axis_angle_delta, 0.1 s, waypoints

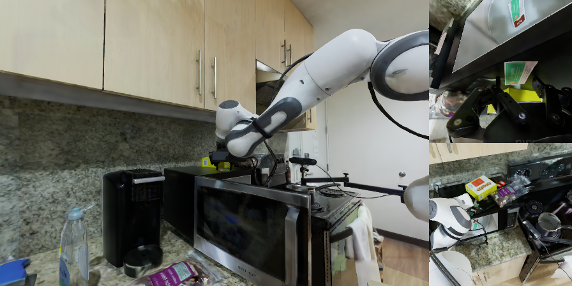R 677 -215 265, 34 -60 -72, 87 49 0, 60. Camera 327 539 353, 47 -88 4, -88 -47 0

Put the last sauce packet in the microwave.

position: 0.0 0.1 -0.2; rotation: -0.41 -0.91 -0.09 0.2; gripper: 4.6
